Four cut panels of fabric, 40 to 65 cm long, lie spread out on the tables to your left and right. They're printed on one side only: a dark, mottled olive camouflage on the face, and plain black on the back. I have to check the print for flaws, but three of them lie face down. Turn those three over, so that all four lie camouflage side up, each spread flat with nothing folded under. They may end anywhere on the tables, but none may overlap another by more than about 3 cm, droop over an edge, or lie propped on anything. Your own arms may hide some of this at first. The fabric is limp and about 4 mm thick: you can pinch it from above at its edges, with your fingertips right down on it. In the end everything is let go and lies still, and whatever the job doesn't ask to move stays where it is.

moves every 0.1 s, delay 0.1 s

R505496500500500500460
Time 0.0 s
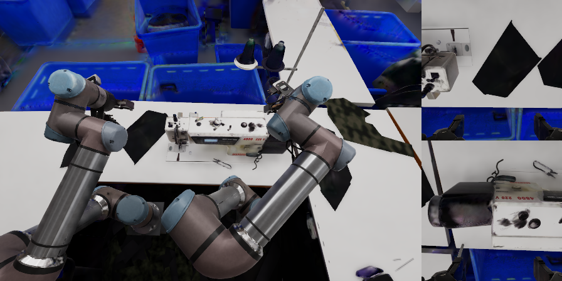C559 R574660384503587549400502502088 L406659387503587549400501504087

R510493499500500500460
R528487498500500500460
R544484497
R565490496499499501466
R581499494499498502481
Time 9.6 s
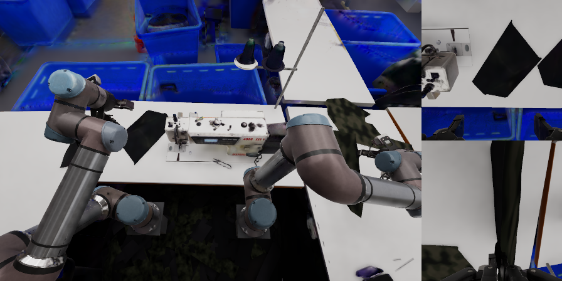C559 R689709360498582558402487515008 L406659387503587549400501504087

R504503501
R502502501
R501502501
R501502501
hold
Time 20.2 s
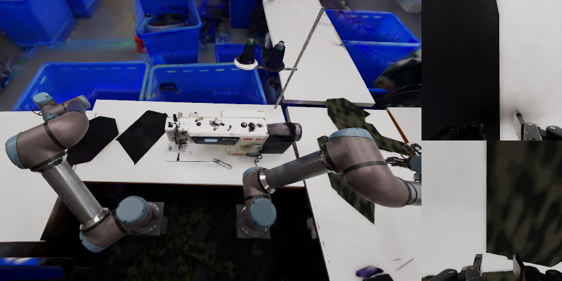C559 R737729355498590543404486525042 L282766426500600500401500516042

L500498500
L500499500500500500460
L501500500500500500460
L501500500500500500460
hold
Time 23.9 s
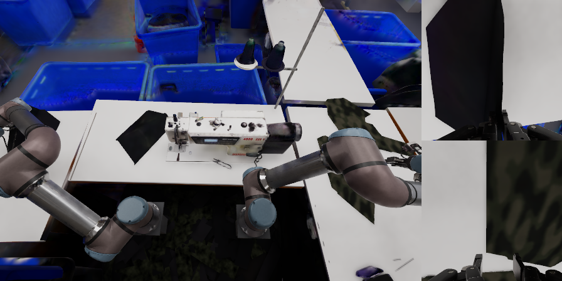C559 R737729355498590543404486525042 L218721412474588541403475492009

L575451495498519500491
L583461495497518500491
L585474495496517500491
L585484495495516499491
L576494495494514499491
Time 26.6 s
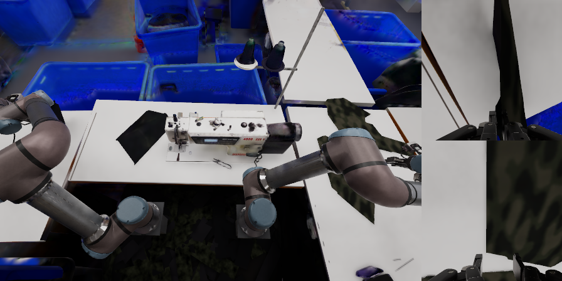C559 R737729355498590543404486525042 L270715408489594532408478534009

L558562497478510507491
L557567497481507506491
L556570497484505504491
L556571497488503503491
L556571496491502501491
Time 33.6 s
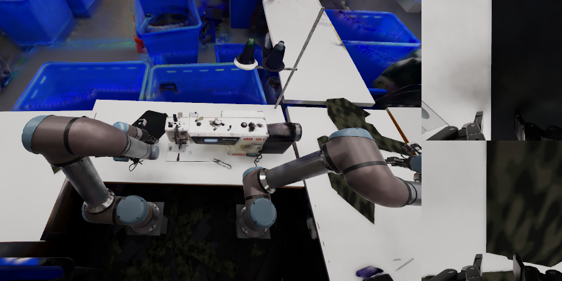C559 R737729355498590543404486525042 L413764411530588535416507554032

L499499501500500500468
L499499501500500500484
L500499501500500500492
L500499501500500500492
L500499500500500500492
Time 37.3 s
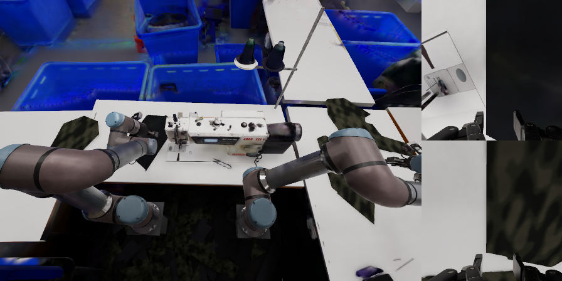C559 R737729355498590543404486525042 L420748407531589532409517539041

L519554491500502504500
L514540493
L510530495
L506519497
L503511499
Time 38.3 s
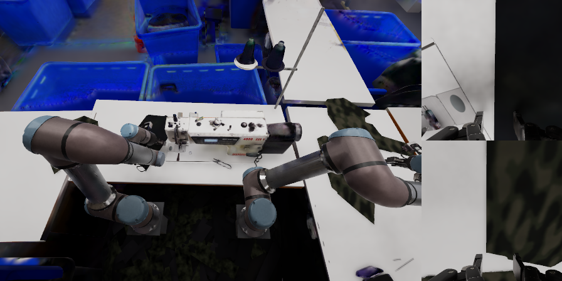C559 R737729355498590543404486525042 L425763404529590532410514540041

L499501501
L498501501
L497501502500499501500
L497501502
L497501503
L497500503
L498501502
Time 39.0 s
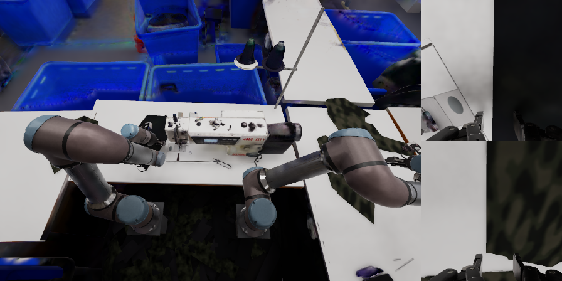C559 R737729355498590543404486525042 L424764404528591532409514540041

L499501502
L499502501
L499503501
L499503501
L499503501
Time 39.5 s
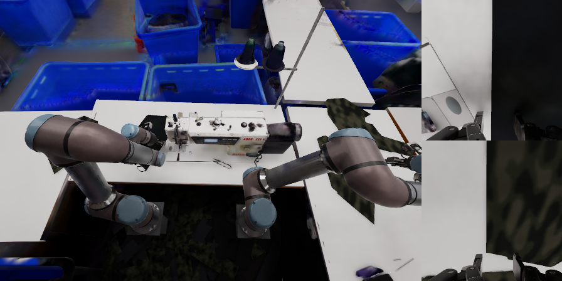C559 R737729355498590543404486525042 L424764405528591532409514540041

L500500500
hold
hold
L500498500
L500497500
L500497500
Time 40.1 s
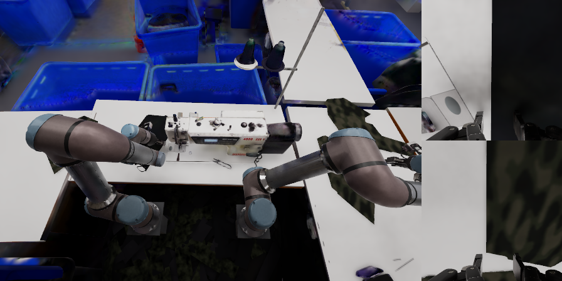C559 R737729355498590543404486525042 L424764405527591532409513540041

L500498501500500500460
L500499501500500500460
L500499501501500500460
hold
L500499500500500500468
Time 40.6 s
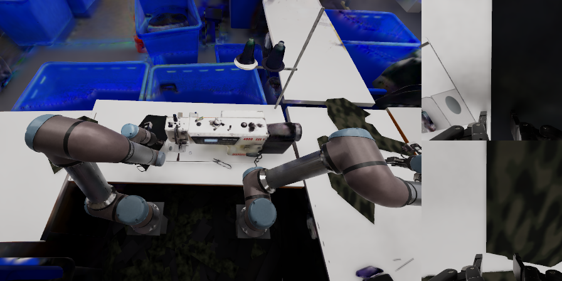C559 R737729355498590543404486525042 L424764405527591532409513540016

L500500500500500500484
L500500499500500500492
L500500500500500500492
L499494500500500499492
L498487501
L494469504498500496492
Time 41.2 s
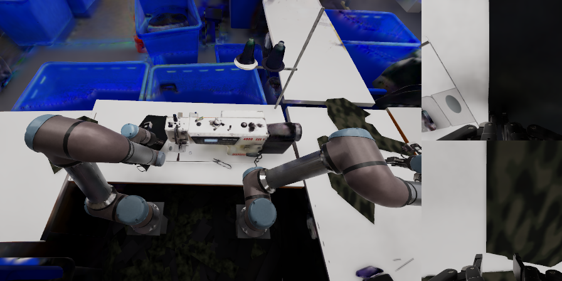C559 R737729355498590543404486525042 L424763405528590532409514539008

L491452507497501492492
L490432508495501490492
L490417508495501488492
L486409509496500490492
L482405509497500492492
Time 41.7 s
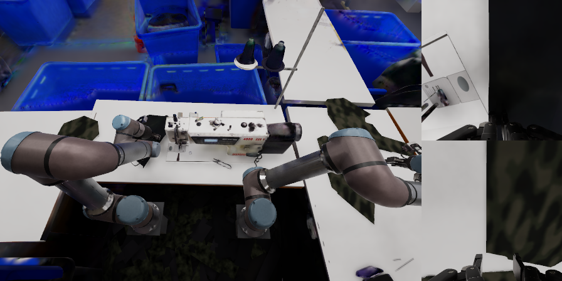C559 R737729355498590543404486525042 L422746407536589528411523539008

L469411514498500495492
L457418518499500497492
L443432524
L433444528
L426460531
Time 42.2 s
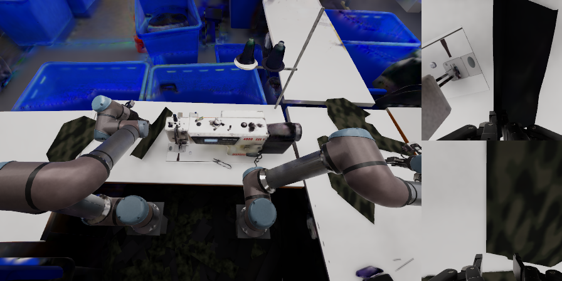C559 R737729355498590543404486525042 L410722412539588527412527539008

L423474532501500501492
L429487529
L436496526501500502492
L451501520
L463504516
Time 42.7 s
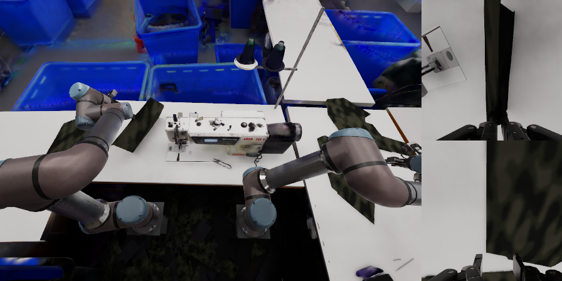C559 R737729355498590543404486525042 L389716421538588528412526539008

L476504510
L486503507
L492502504
L496501502
L498500501
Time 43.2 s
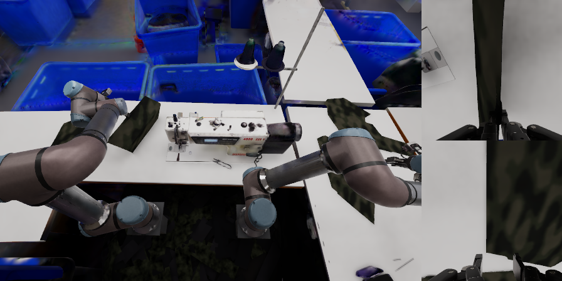C559 R737729355498590543404486525042 L384717424538588528412526539008

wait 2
L495502503500500501492
L490504505
L476513511501500502492
L464521516501500503492
L453535521502500504492
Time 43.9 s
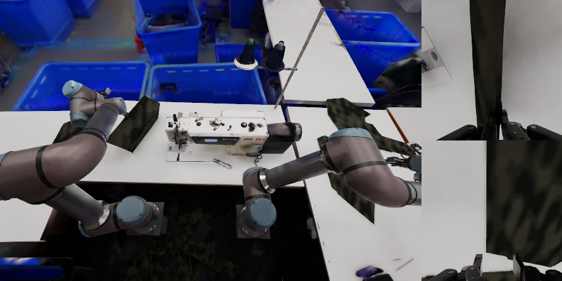C559 R737729355498590543404486525042 L380719426537589528411525539008

L445546524502500504492
L445557524502500505492
L446565523502500505492
L447570523502500504492
L447573522502500504492
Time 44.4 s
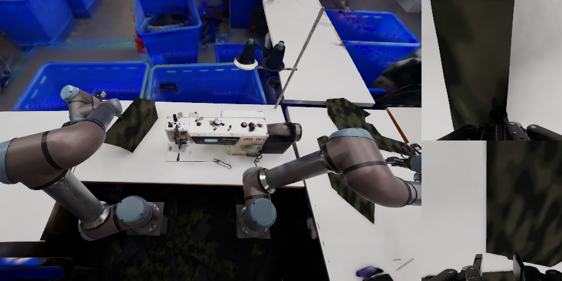C559 R737729355498590543404486525042 L364734433533590530410520540008

L449571521502500503492
L451569520
L457561518
L463553515
L473541512
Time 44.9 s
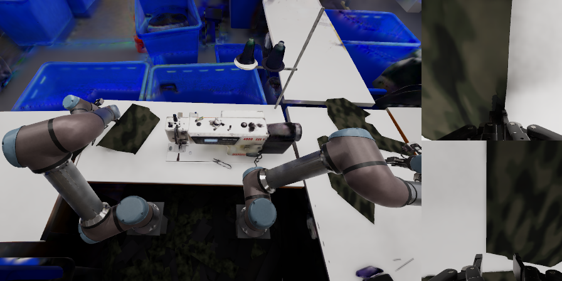C559 R737729355498590543404486525042 L349754439531590531410517540008

L481531508
L488520505
L493512503
L497506502
L499503501
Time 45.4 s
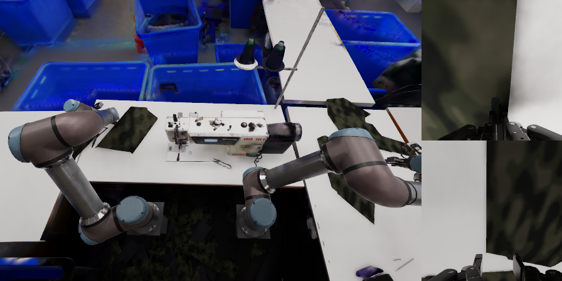C559 R737729355498590543404486525042 L345762441531590531410517540008

hold
hold
L500499500500500500534
L500499500500500500534
L500498500500500500534
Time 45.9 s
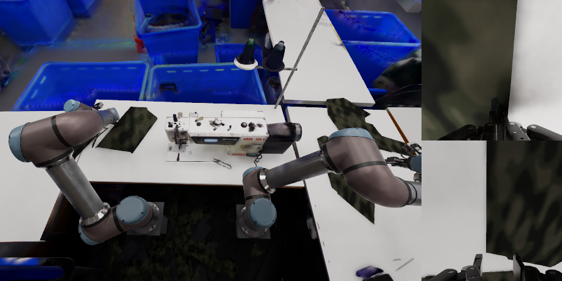C559 R737729355498590543404486525042 L345762441531590531410517540008

L500497500500500500534
L499493499500500500528
L498488498500500500511
L496475496
L494463494
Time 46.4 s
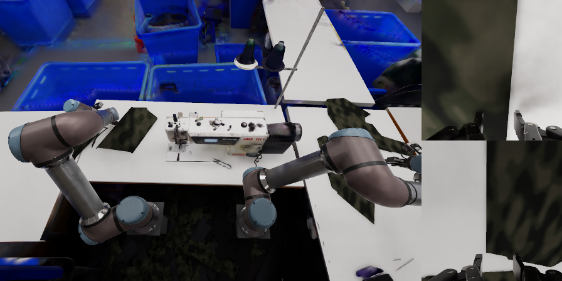C559 R737729355498590543404486525042 L344761441531590531410517540042

L493447493
L492435492
L493431493
L495430494
L496438495
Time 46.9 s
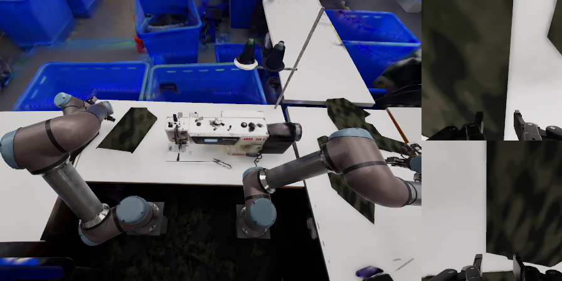C559 R737729355498590543404486525042 L342744439531590531410517540042

L498446497
L499459498
L499469499
L500480499
L500487499
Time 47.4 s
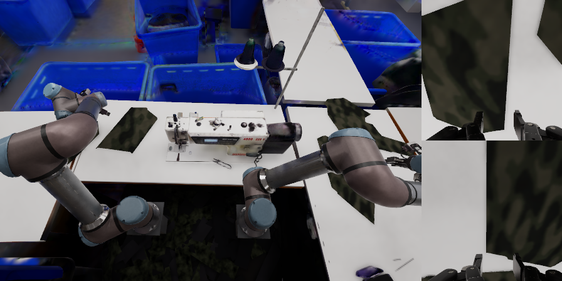C559 R737729355498590543404486525042 L342731439531590531410517540042

L500492499
L500495499
L500497500
L500498500
hold
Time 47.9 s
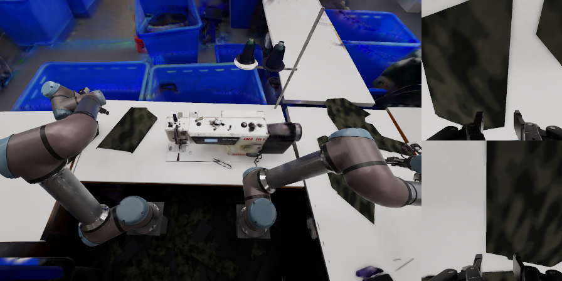C559 R737729355498590543404486525042 L342729438531590531410517540042

hold
hold
hold
hold
hold
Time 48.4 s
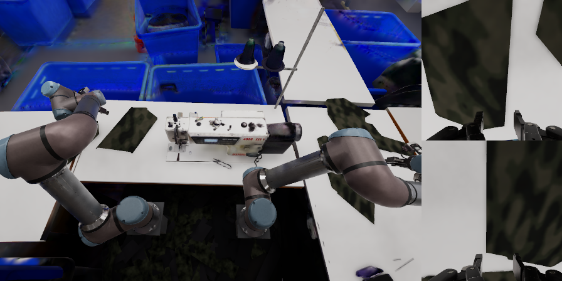C559 R737729355498590543404486525042 L342729438531590531410517540042

hold
hold
hold
hold
hold
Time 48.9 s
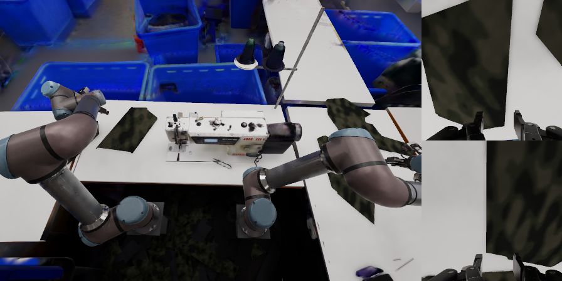C559 R737729355498590543404486525042 L342729438531590531410517540042

hold
hold
hold
hold
hold
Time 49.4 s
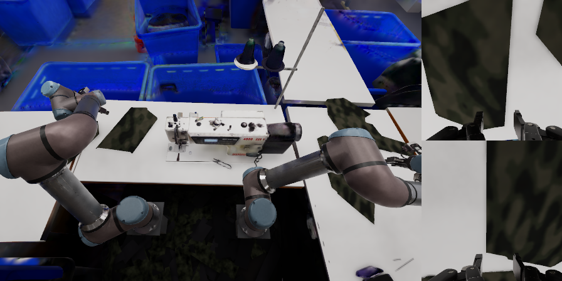C559 R737729355498590543404486525042 L342729438531590531410517540042

done
